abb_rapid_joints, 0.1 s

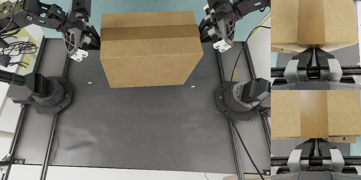R joints -21 -26 12 15 73 -29, 89 -160 364, -4 59 -81, 100 8 1, 0. L joints 14 -33 16 -6 64 9, 56 152 362, 7 -67 -73, -100 -9 -1, 0. Camera -275 28 806, 37 1 -93, 4 -100 0
T_ROB_R: MoveAbsJ [-20.8,-25.9,11.7,14.7,72.9,-29.2], vmax, fine, tool0;
T_ROB_R: g_MoveTo 0.0;
T_ROB_L: MoveAbsJ [13.7,-32.7,15.8,-5.8,64.0,8.6], vmax, fine, tool0;
T_ROB_L: g_MoveTo 0.0;

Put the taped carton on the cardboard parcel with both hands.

T_ROB_R: MoveAbsJ [-21.4,-25.3,11.0,17.1,71.9,-31.0], vmax, fine, tool0;
T_ROB_L: MoveAbsJ [16.1,-31.8,14.9,-8.1,63.2,11.5], vmax, fine, tool0;
